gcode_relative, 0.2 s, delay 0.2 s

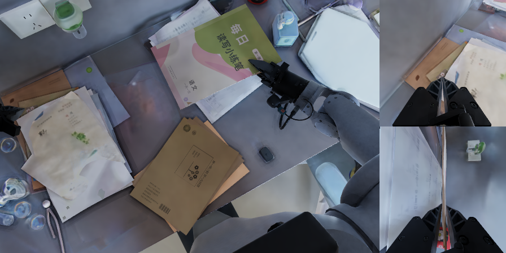R 364 -295 72, 91 40 -12, 11 5 99, 6. L 540 311 45, 30 -44 -85, -82 -57 0, 0. Camera 133 17 837, 20 -11 -97, -47 -88 0

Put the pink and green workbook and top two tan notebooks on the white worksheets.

T1 G91 G1 X1.5 Y-0.7 Z-0.8 A0.0 B0.0 C0.0 S0.0
T2 G91 G1 X2.1 Y1.6 Z-1.5
